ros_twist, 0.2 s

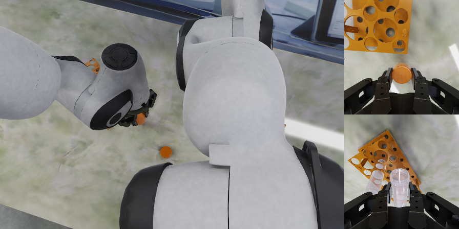R 565 -140 126, -26 -32 -91, 78 -63 0, 27. L 451 142 44, 1 -1 -100, 87 -49 1, 32. Camera 172 -50 872, 36 12 -93, 31 -95 0

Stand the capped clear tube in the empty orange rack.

right_twist: {linear: {x: 0.003, y: -0.002, z: 0.126}, angular: {x: 0.00, y: 0.00, z: 0.00}}
right_gripper: {position: 0.000}
left_twist: {linear: {x: 0.000, y: 0.000, z: 0.000}, angular: {x: 0.00, y: 0.00, z: 0.00}}
left_gripper: {position: 0.000}
